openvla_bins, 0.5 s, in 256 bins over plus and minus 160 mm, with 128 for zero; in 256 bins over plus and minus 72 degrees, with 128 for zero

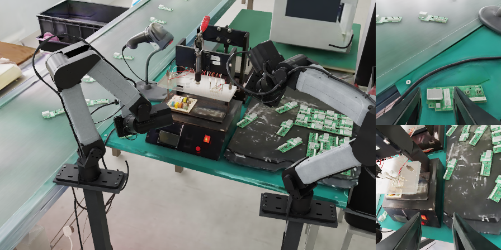R 204 -90 1234, -9 12 99, 88 48 2, 39. L -217 -6 1425, -42 -2 91, 88 -27 40, 38. Camera 883, 0 -82 -58

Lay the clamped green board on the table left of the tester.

128 128 128 128 128 128 101 126 120 102 126 138 139 100
